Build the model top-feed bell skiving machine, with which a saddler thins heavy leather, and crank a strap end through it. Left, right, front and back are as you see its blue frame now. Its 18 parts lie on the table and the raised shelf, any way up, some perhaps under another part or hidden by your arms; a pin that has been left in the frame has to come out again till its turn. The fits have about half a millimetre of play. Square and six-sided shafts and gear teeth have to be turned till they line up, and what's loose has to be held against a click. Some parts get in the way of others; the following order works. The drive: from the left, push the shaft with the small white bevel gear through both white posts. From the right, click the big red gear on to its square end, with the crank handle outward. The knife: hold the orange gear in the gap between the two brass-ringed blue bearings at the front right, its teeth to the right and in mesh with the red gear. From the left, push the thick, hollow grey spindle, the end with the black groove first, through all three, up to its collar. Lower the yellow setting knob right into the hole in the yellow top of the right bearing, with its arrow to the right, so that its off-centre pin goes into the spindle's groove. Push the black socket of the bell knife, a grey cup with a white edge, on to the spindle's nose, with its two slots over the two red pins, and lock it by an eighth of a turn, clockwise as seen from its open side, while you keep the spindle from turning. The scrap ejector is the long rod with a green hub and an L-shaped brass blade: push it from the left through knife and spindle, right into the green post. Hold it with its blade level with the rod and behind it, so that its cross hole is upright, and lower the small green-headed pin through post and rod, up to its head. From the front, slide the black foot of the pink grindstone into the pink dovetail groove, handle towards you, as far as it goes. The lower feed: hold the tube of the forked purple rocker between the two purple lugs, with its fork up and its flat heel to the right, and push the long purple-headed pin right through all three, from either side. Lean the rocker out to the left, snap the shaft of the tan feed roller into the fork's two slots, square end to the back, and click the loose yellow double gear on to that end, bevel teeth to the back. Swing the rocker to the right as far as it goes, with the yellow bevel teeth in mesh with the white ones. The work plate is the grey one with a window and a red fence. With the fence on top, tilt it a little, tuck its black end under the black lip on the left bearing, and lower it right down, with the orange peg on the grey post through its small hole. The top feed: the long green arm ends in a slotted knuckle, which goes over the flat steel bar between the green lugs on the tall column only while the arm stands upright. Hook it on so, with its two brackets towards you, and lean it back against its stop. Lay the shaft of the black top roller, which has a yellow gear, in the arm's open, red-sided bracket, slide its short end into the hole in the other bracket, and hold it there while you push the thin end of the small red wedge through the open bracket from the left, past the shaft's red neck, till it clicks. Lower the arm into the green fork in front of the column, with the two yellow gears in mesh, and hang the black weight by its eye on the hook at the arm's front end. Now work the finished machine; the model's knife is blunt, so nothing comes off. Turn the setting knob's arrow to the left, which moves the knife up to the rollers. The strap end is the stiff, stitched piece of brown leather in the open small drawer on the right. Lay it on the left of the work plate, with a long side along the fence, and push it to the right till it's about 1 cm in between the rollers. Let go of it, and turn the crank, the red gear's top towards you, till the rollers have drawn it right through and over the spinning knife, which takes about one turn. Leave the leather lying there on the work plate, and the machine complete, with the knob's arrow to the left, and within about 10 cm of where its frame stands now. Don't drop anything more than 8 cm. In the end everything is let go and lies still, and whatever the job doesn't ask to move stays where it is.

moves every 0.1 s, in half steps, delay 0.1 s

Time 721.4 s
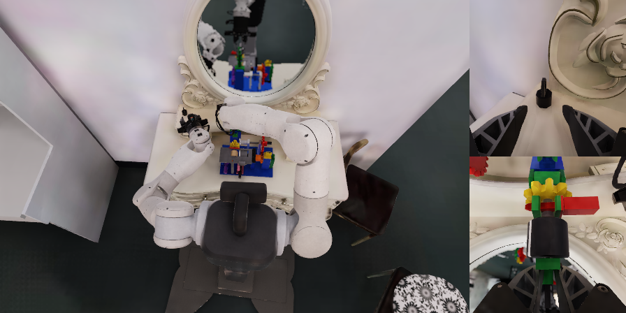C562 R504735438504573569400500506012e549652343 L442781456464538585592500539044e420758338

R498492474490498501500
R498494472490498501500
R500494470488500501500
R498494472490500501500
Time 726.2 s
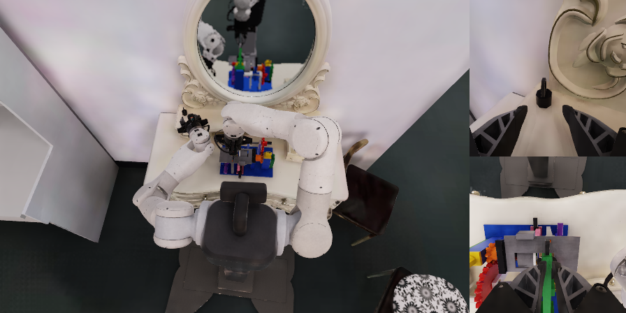C562 R501759395500600504400500506010e556657349 L442781456464538585592500539044e420758338

R500506500
hold
hold
hold
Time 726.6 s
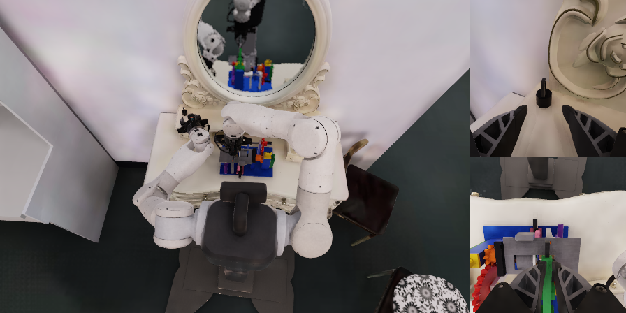C562 R501760395499600502400499506010e555658350 L442781456464538585592500539044e420758338

R502504500
R500506500498500500500
R500508500
R500508500498502498500
R500508500
R500506502498500500500
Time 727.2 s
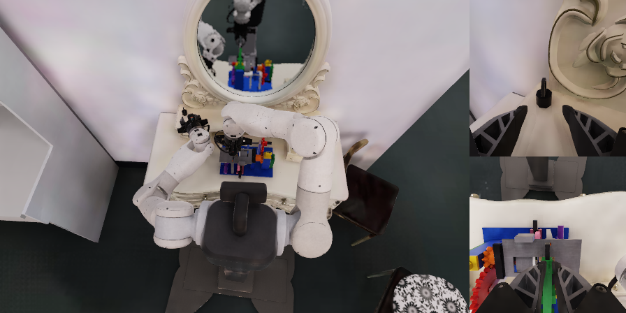C562 R501761395500600501400500506010e555658350 L442781456464538585592500539044e420758338

R502506502
R502506500
R502506500
R500508500
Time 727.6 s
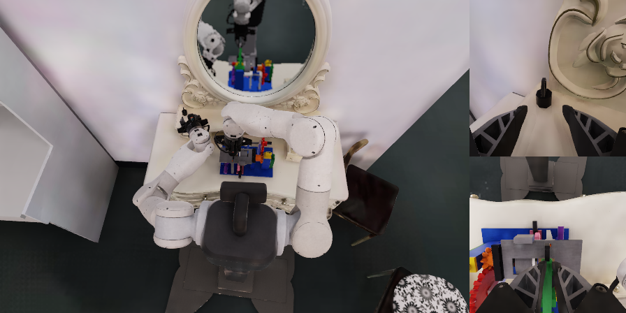C562 R501762394499600500400499506010e555659351 L442781456464538585592500539044e420758338

R500508500
R502508500
R502508500
R500500500
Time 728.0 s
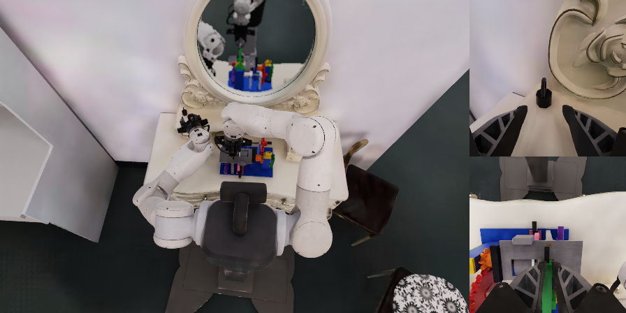C562 R501763395499600500400499506010e555659351 L442781456464538585592500539044e420758338

hold
R500498500
hold
R500500500500500500517
R500500500500500500517
R500500500500500500510
